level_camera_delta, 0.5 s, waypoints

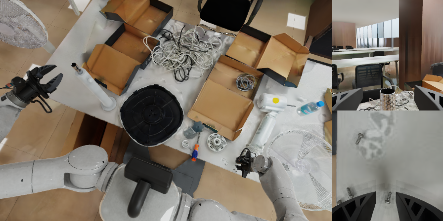R 444 1089 16, -17 98 6, 33 0 94, 21. L -450 615 373, 75 -7 65, 66 0 -75, 59. Camera 1120, 0 95 31, 100 0 0

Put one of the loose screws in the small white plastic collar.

R500520501500500500499 L500500500500500500501
